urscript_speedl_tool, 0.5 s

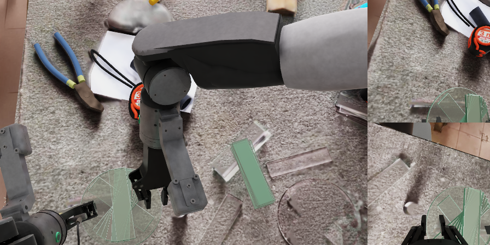R -47 768 191, -8 89 -44, -95 -21 -25, 22. L -172 766 173, 13 91 40, 93 -25 26, 17. Camera 816, 0 92 40, 100 0 0

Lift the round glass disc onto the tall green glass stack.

speedl(in_tool([0.028, -0.102, -0.069, 0.01, 0.00, 0.00]), a=5) # right
rq_move(187) # right
speedl(in_tool([0.008, 0.126, -0.014, 0.00, 0.00, 0.00]), a=5) # left
rq_move(202) # left
